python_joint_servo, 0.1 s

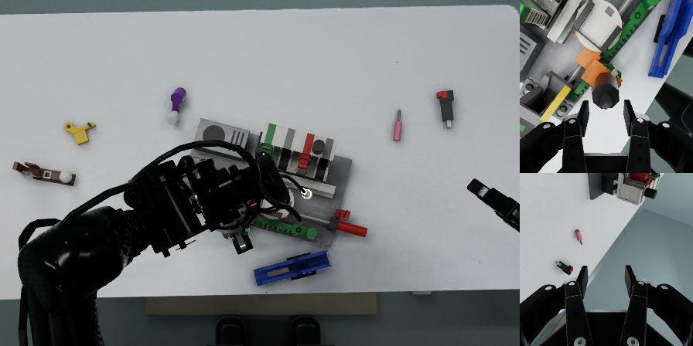R joints -2 -75 60 88 -49 27 22, 370 -344 202, 66 55 -50, 14 56 81, 50. L joints -110 6 34 -81 63 -50 -9, 334 76 146, 0 0 -100, -92 -39 0, 44. Camera 186 27 1243, 21 0 -98, -1 -100 0
right.servo_j([-0.042, -1.301, 1.039, 1.541, -0.851, 0.477, 0.386])
right.gripper.move(0.050)
left.servo_j([-1.920, 0.102, 0.594, -1.405, 1.103, -0.875, -0.156])
left.gripper.move(0.044)

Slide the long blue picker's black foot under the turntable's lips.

left.servo_j([-1.964, 0.092, 0.638, -1.410, 1.081, -0.849, -0.190])
